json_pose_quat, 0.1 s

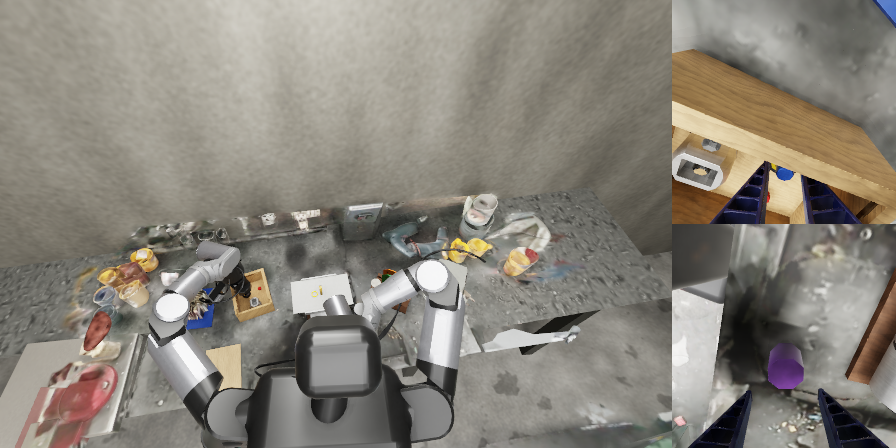R 221 -59 65, 0 0 -100, 92 40 -1, 53. L 469 321 40, 0 0 -100, 70 71 0, 26. Camera -106 -21 1155, 62 -2 -78, -5 -100 -1
{"right": {"position": [0.221, -0.059, 0.065], "rotation": [0.001, -0.549, -0.836, 0.002], "gripper": 0.053}, "left": {"position": [0.469, 0.321, 0.040], "rotation": [0.002, 0.381, 0.925, 0.000], "gripper": 0.026}}

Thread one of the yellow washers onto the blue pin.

{"right": {"position": [0.221, -0.057, 0.047], "rotation": [-0.003, -0.553, -0.833, 0.000], "gripper": 0.054}, "left": {"position": [0.469, 0.320, 0.048], "rotation": [0.000, 0.382, 0.924, 0.000], "gripper": 0.038}}
